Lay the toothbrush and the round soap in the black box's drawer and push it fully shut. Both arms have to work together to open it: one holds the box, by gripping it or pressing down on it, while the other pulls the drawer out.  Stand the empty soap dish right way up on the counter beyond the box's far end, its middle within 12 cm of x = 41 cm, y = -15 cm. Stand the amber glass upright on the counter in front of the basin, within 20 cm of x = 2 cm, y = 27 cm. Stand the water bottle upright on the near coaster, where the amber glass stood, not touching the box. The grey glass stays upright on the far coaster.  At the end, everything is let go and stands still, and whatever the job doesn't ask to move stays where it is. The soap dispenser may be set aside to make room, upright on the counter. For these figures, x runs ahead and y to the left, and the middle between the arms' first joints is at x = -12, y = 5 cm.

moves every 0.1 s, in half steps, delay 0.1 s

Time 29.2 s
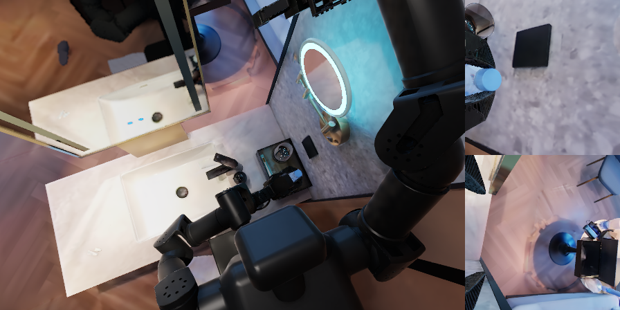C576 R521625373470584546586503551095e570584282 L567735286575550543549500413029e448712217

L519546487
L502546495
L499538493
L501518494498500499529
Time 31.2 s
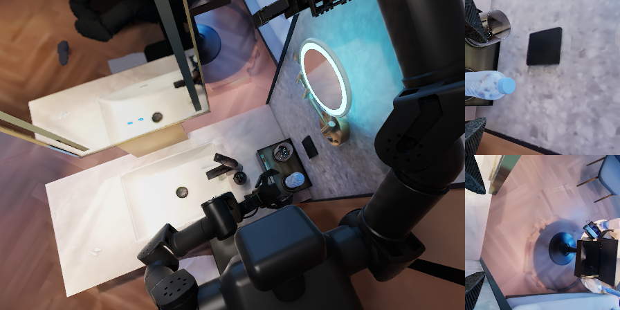C576 R521625373470584546586503551095e570584282 L555733279576549542548500412094e437709209

hold
hold
L496502505498496499500e503504493
L483512519496484498500e511510476
L465528534493466497500e521518454
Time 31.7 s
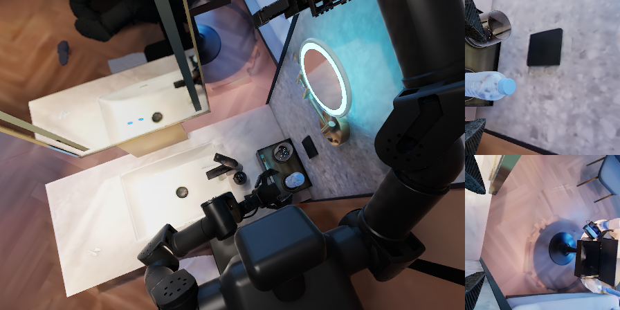C576 R521625373470584546586503551095e570584282 L554734280575550544550500414095e437709207

L444548541487454499500e531524433
L423570535482446501500e539524414
L401592521479438504500e543520401
L382612495476436509500e542512394
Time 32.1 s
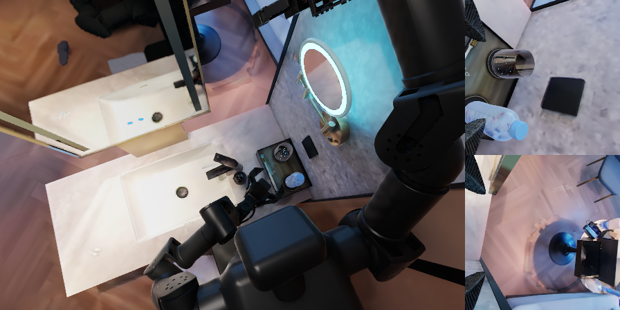C576 R521625373470584546586503551095e570584282 L537747289551556565581494441095e444713192

L374620467472440514500e543502394
L376618444471446515500e542494403
L389604430473454516500e534488415
L413580430478464514500e528488434
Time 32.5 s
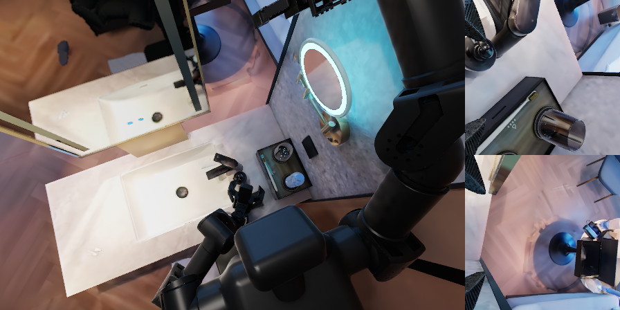C576 R521625373470584546586503551095e570584282 L514767282521570568597497474095e450713175

L451548454486478507500e518490460
L483520479493492501500e509496484
L495504496
hold
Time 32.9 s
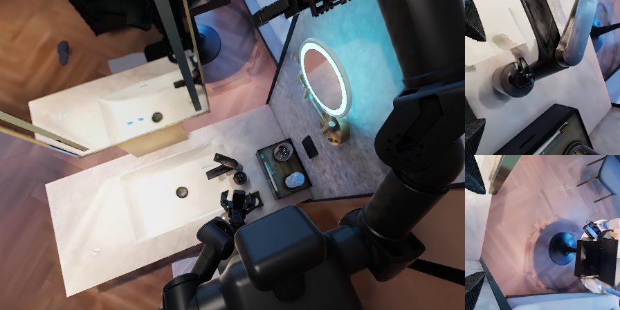C576 R521625373470584546586503551095e570584282 L505776275508577564599500487095e453712168

hold
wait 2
L504520521
L505542542
L500532533
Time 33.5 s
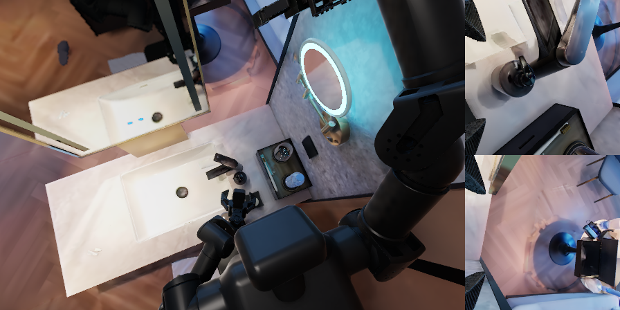C576 R521625373470584546586503551095e570584282 L505778277509577563599499487095e454713169

L501534531
L505546542
L501532531
L501532531
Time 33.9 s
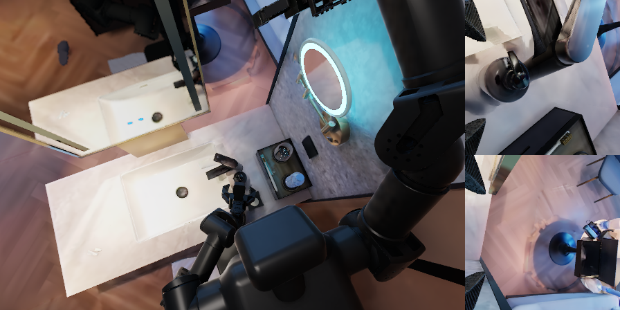C576 R521625373470584546586503551095e570584282 L506786284509577563599499487095e457715176

L505546542
L502534529
L501522522
L503524523
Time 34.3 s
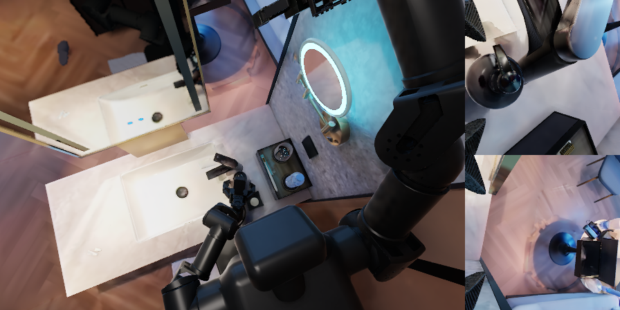C576 R521625373470584546586503551095e570584282 L506793290509577563599499487095e459717181

L501518518501500503460
L499506506501500503460e492500512
L499500502500500500460e489500506
L495500502500500500475
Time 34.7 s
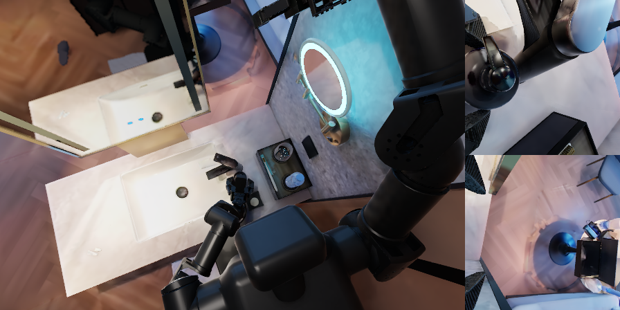C576 R521625373470584546586503551095e570584282 L507795292508577564599500487070e459717184

L496502500500500500485
L496502500500500500485
L496502500499500502485
L496490498
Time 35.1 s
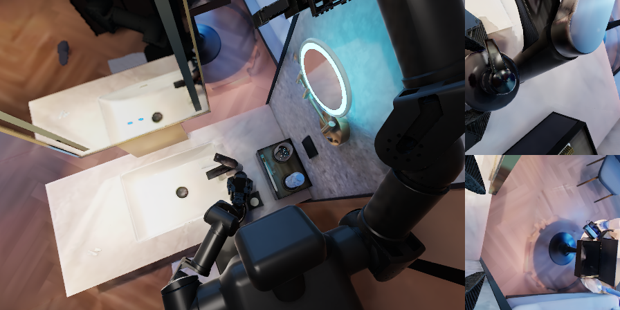C576 R521625373470584546586503551095e570584282 L507795292509577564599499487065e459717184

L498480499
L501454503
L504430506
L503438508
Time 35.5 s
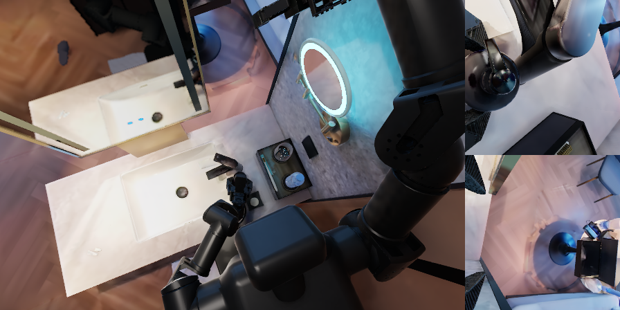C576 R521625373470584546586503551095e570584282 L506790291508578562599501487065e458717184

L503456508e486498502
L501480503e487498505
L501488507
L502492505
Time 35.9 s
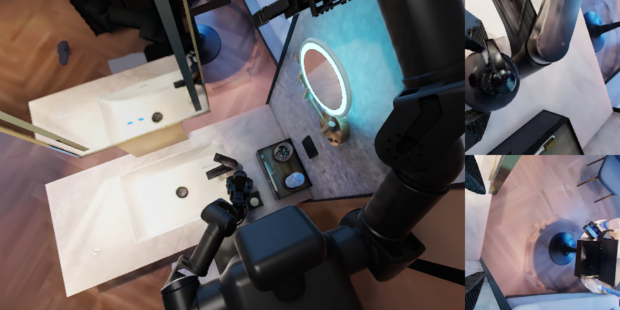C576 R521625373470584546586503551095e570584282 L506784291508578563599500487065e457717184

L502492505
L502492505
L503494503
L501496503
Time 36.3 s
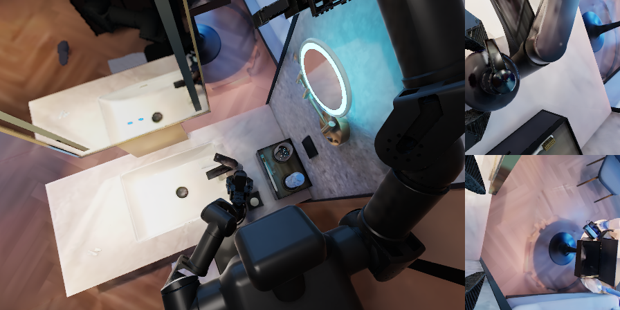C576 R521625373470584546586503551095e570584282 L506784292508577563599500487065e456717184

hold
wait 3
L492500494
L482502487501502498490
L458504472500504500490
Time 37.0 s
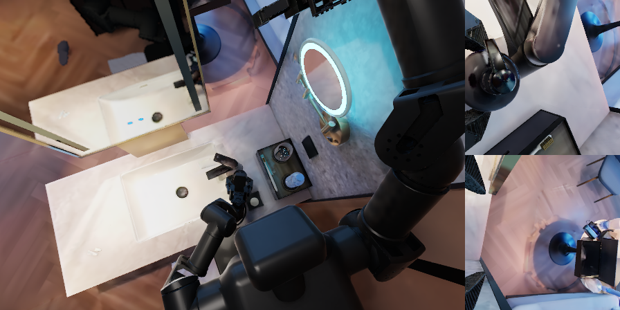C576 R521625373470584546586503551095e570584282 L506783292509577564599500487065e455716184

L441506460499506502490
L451506467
L451504467500504500490
L447502463500506500490
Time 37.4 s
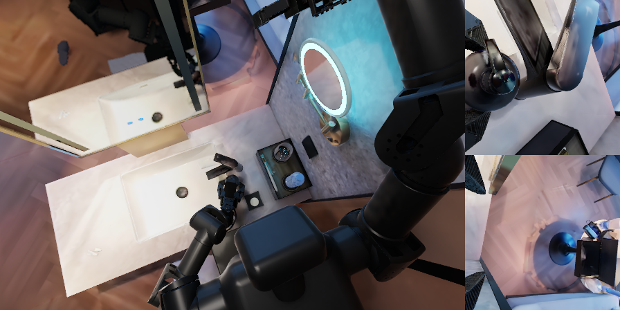C576 R521625373470584546586503551095e570584282 L497783285511576563599500483065e445712178

L435508460499506502490
L441506460500506500490
L438506457499506502490
L440506458499506502490
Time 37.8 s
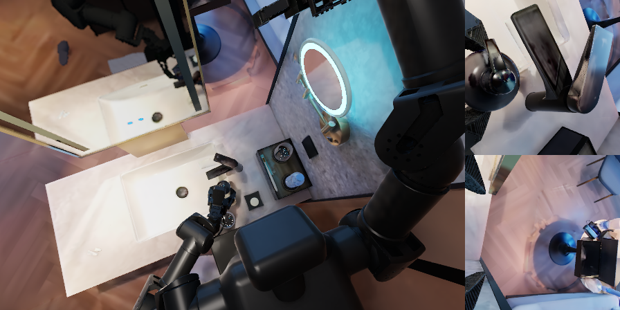C576 R521625373470584546586503551095e570584282 L485784278514576563598500479065e435705171

L442506458497506501490
L441506456497506501490
L437506454499506502490
L455506464
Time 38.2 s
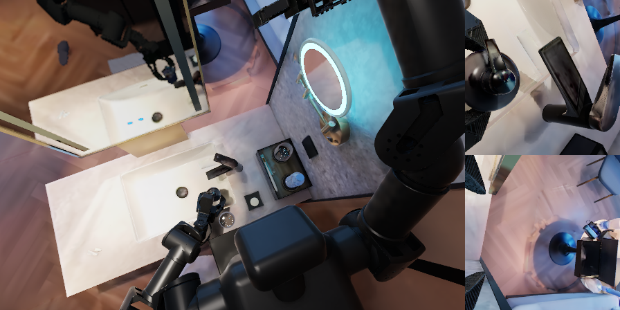C576 R521625373470584546586503551095e570584282 L474784270517576563597500474065e425695165

L458508457497506501490
L455506449498508499490
L448510446498506504490
L459510440498506504490
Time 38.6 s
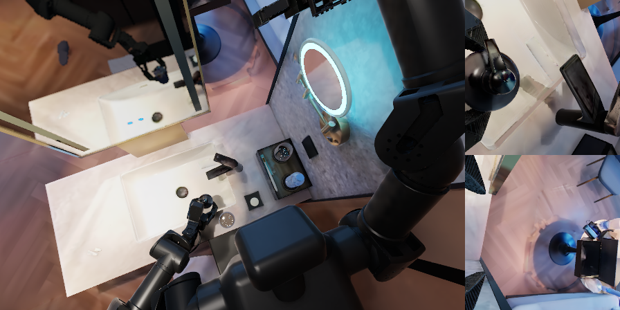C576 R521625373470584546586503551095e570584282 L465784263520576562595500470065e418685162

L465510432497508501490
L476510447497506501490
L485510445497506501490
L496504437500508500490
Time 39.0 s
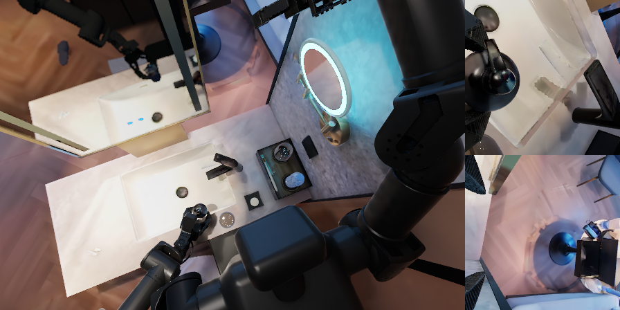C576 R521625373470584546586503551095e570584282 L460785252522576561594500466065e412675160

L501510419497508503490
L511512417495506502490
L518508427496506500490
L514518436498506499490
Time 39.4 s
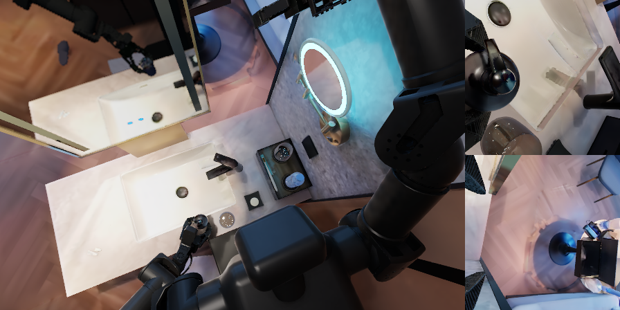C576 R521625373470584546586503551095e570584282 L461785239525576560592500462065e410669158

L511528441500506500490
L506542459
L505548480
L496538498
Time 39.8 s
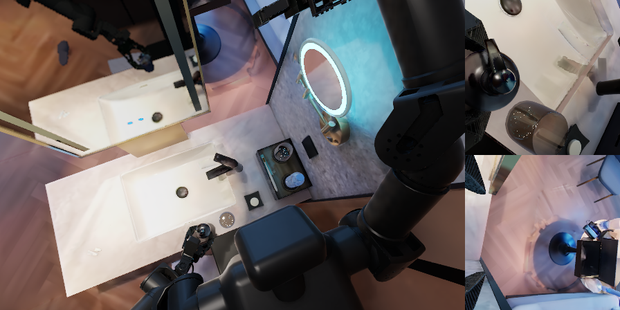C576 R521625373470584546586503551095e570584282 L464792230527576559591500458065e412671156

L496528500
L497514501499500502529
L498506499497500501529
L497504497497500501525
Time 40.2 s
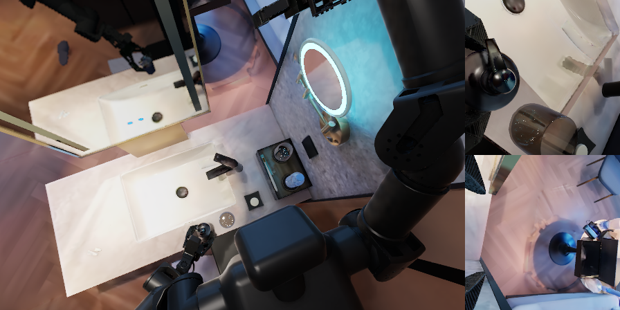C576 R521625373470584546586503551095e570584282 L463795231527576559591500459075e415674154

L498504495499500502512
L496504494
L496504494
L498504495
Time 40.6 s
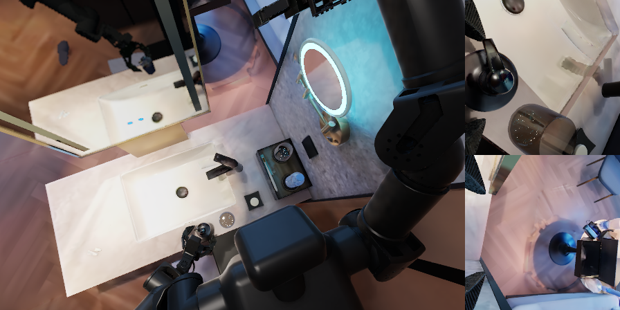C576 R521625373470584546586503551095e570584282 L463795231526576559591500459095e415674155

L498504495
L499488497
L499472497
L500434500
L502408501
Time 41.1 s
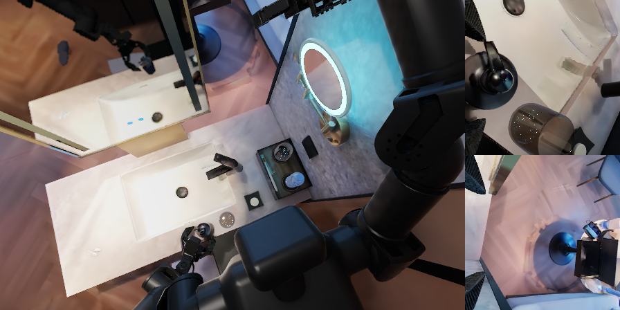C576 R521625373470584546586503551095e570584282 L463791230525577559591501459095e412670157

L503396512501502498492
L500398520499502497492
L489412543501504498470
L484426561501504498474
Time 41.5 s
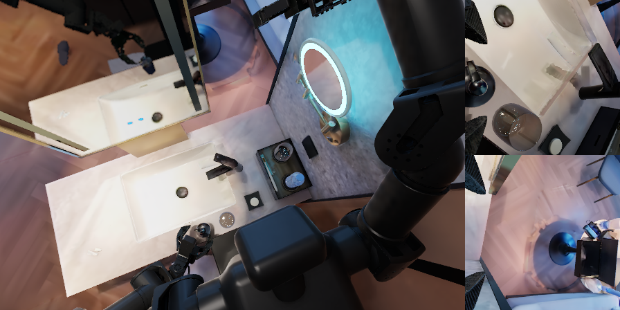C576 R521625373470584546586503551095e570584282 L461772234526577559592500460087e400652171

L483448556502502501472
L489462543504502502484
L495482520502500501492
L498492510
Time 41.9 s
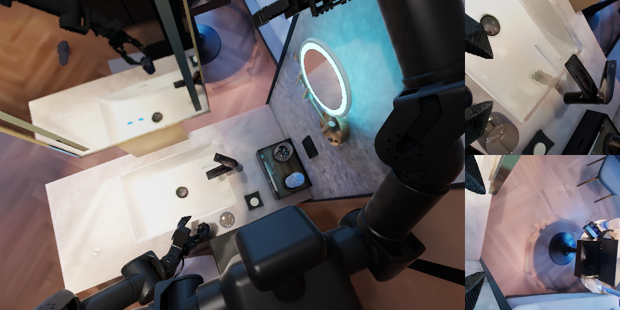C576 R521625373470584546586503551095e570584282 L458762243526577559591500459056e397642182

hold
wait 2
R495516496497498497500e497504503
R484564486491492485500e488512512
R467628467485484469500e474526523
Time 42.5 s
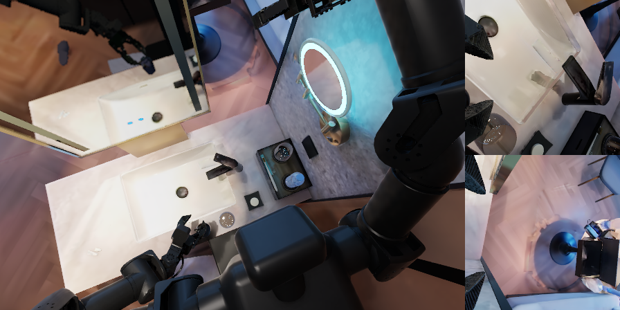C576 R521627373472585545586501551095e569585283 L458762243526576559591500459056e397642182

R451684443480474458500e463538534
R442714419477462450500e453554540
R438726395479450444500e444568545
R429724371483438446500e442578546
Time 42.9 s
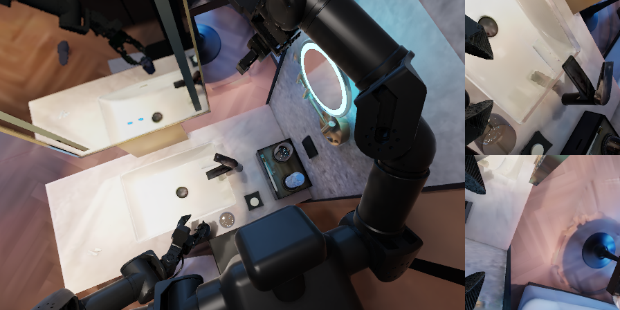C576 R514663362494595532571482568095e562593289 L458762243526576559591500459056e397642182

R418708355487428452500e443586542
R407682346492422464500e446592537
R393652338498418479500e453594531
R385616336500420496500e462592525
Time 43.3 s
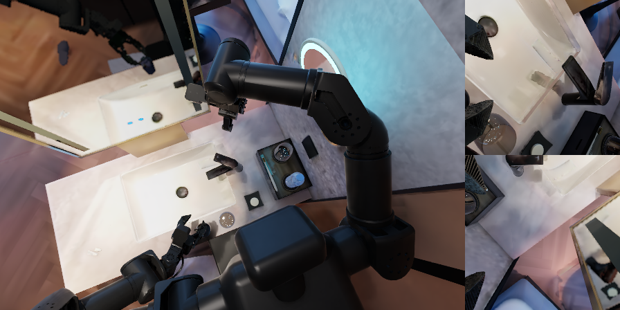C576 R497700336509595531521468592095e551609296 L458762243526576559591500459056e397642182

R379578340500428509500e468586518
R385546351503438517500e471578511
R401520370504450521500e477566507
R425506398500464520500e485550504
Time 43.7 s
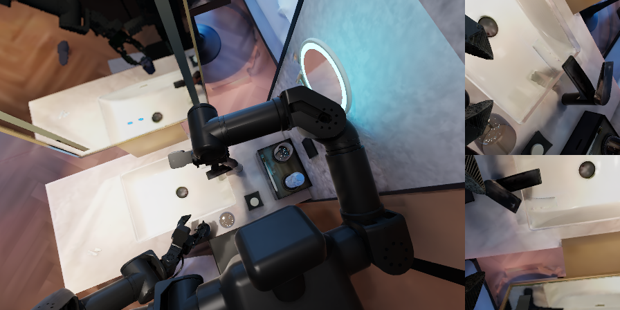C576 R472713305484592536475461589095e545625300 L458762243526576559591500459056e397642182

R454500437499480513500e492532503
R482500472499492506500e496514500
R497500492
hold
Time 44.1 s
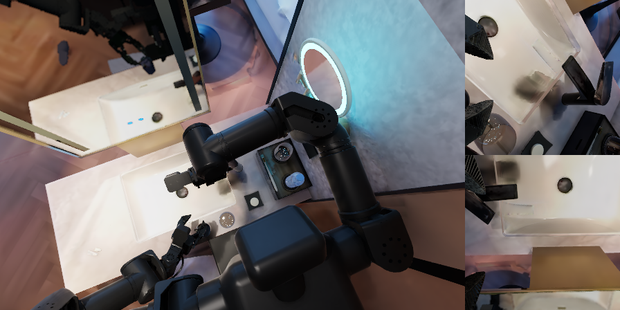C576 R466713297475591534470460586095e543631300 L458762243526576559591500459056e397642182

hold
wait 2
R496502498e498504499
R493508490497500501500e497512501
R487516481494498504500e498524504
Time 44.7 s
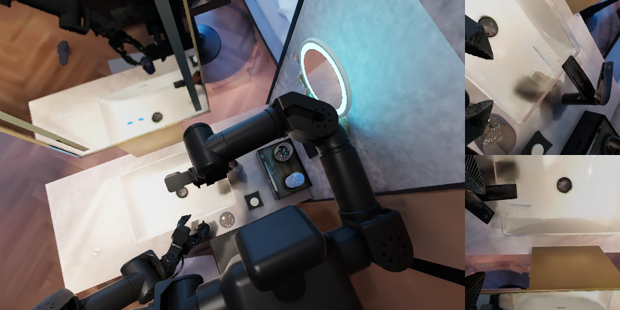C576 R466713297475591533470460587095e543632300 L458762243526576559591500459056e397642182

R479524469490496508500e502538505
R476532456486498511500e502552505
R473536448483498512500e503564503
R467538441481498513500e502576501
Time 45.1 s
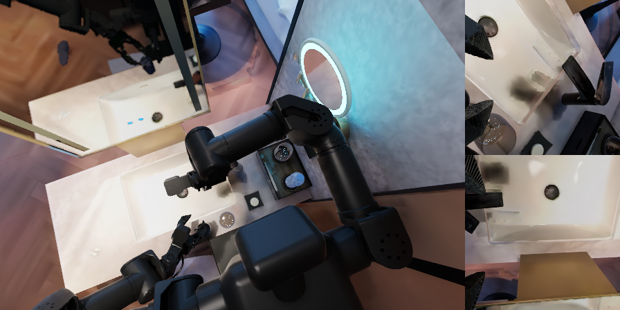C576 R460719290467591526471464589095e544641301 L458762243526576559591500459056e397642182

R462538433479500517500e503586497
R460538427476502520500e508594493
R461538425473506521500e513602486
R462534428472510523500e517608477
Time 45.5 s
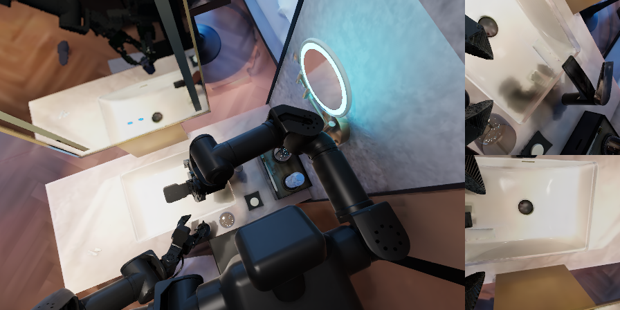C576 R452724279456588515476472593095e545656300 L458762243526576559591500459056e397642182

R463530431470512522500e521612468
R464528438470516524500e525614459
R468526448470522524500e530616448
R480528458469526521500e536614435
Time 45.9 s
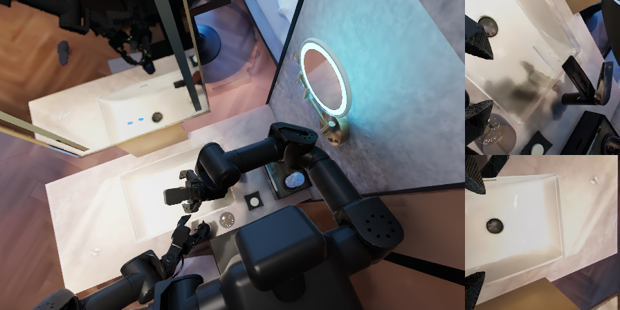C576 R444729268442581505490486599095e550678293 L458762243526576559591500459056e397642182

R485530469468530518500e540610426
R496536480468534516500e543604414
R508544493470538513500e548596403
R523554502472540509500e551586396
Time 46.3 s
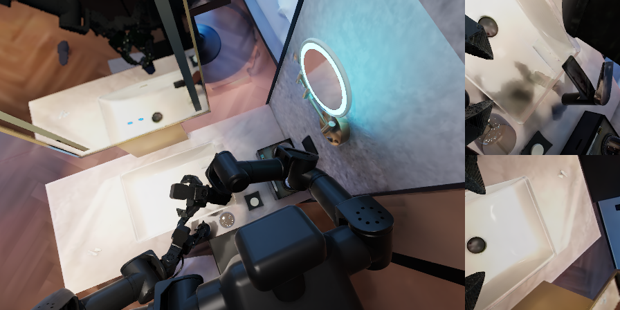C576 R440734265432573505513505599095e558698279 L458762243526576559591500459056e397642182

R537564510473544506500e557576390
R555576514474546499500e556562385
R571586512476546496500e558550381
R587594511479544493500e559538380
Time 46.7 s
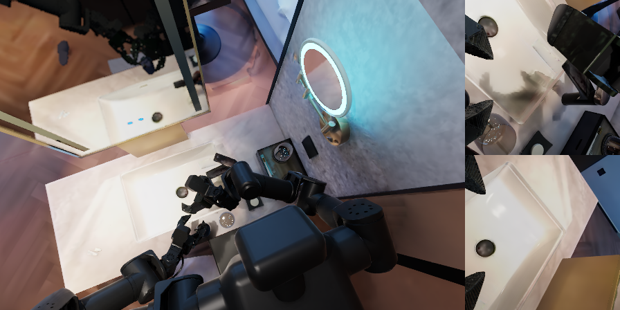C576 R448746270432572516543521588095e568712257 L458762243526576559591500459056e397642182

R603602505480544486500e559526380
R615604497481542483500e555512382
R625602491485540480500e554502386
R634598481486536478500e551492391
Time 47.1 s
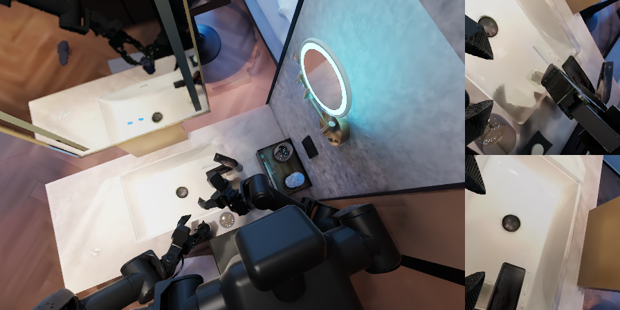C576 R469765274446580527570524567095e579717235 L458762243526576559591500459056e397642182

R636592471488532477500e551484398
R636582467491530476500e547478407
R632572461491526476500e541474415
R625560462493522477500e536472426
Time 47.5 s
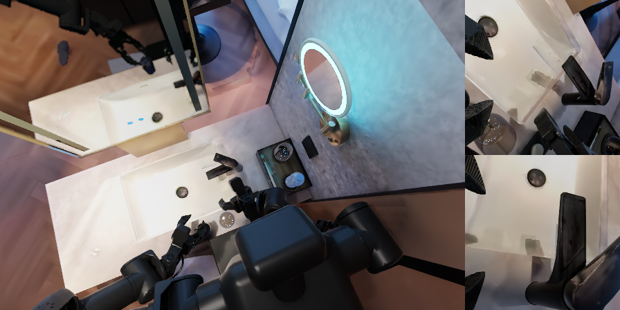C576 R496782271467589533586515548095e589714216 L458762243526576559591500459056e397642182

R613548463494518480500e531472437
R595538464495514482500e525474450
R578528469496512485500e520478461
R556518477496508489500e515484472
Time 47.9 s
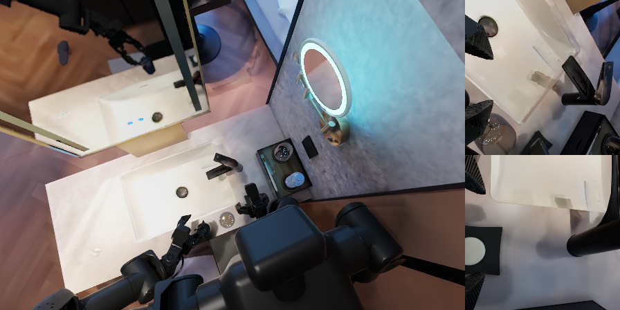C576 R517791265484593533593503537095e594709204 L458762243526576559591500459056e397642182

R533510486498504495500e507490484
R514504493e503496493
R504502495
hold
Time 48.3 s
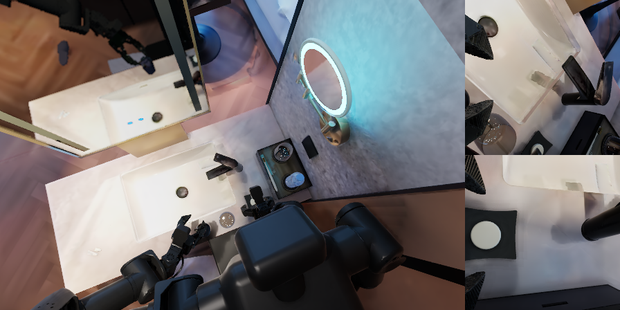C576 R523793262488594532594500534095e596707201 L458762243526576559591500459056e397642182

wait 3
R499524502e496504505
R501568503500504500500e492508514
R504580500e491510516
R504544495e493506510
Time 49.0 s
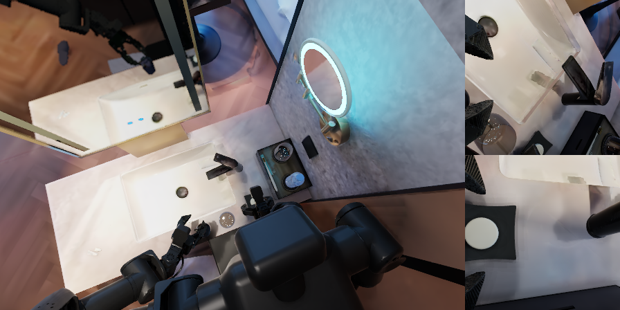C576 R524801263488594533595500532095e596708202 L458762243526576559591500459056e397642182

R499510497
R496500500
R496500500
R496500500
R496500498
hold
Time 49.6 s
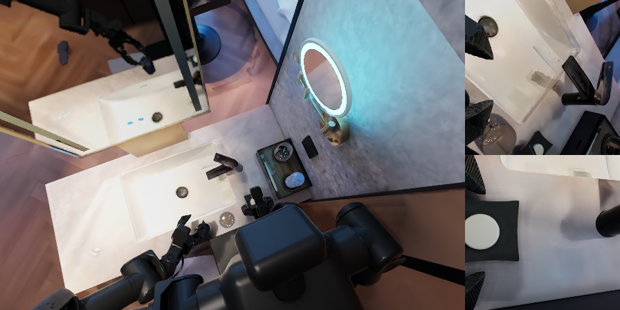C576 R524805263489594533595500533095e595709203 L458762243526576559591500459056e397642182

hold
hold
R500500500500500500465
R500500500500500500465
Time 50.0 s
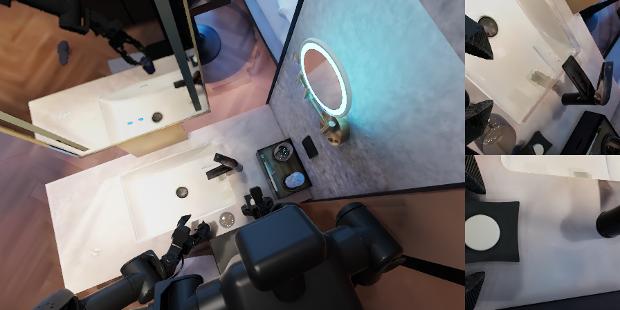C576 R524805263489594532595500533093e595709203 L458762243526576559591500459056e397642182

R500500500500500500469
R500500500500500500482
R501498498500500500483
R503496499500500500483
